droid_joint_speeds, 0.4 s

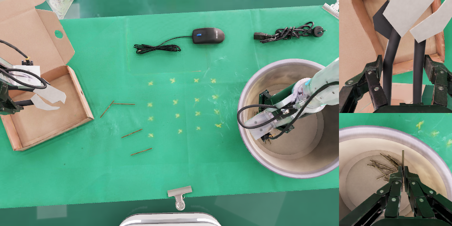R joints -61 49 74 71 -78 -69 -6, 363 -270 131, -6 13 -99, 84 54 2, 4. L joints -120 51 90 -55 95 86 -22, 430 372 177, 2 4 -100, -99 -12 -2, 64. Camera 252 -20 953, 16 0 -99, -2 -100 0

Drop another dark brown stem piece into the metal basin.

[-0.18, -0.03, 0.03, -0.37, 0.06, 0.04, -0.40, 1.00, 0.00, 0.00, 0.00, 0.00, 0.00, 0.00, 0.00, 0.77]
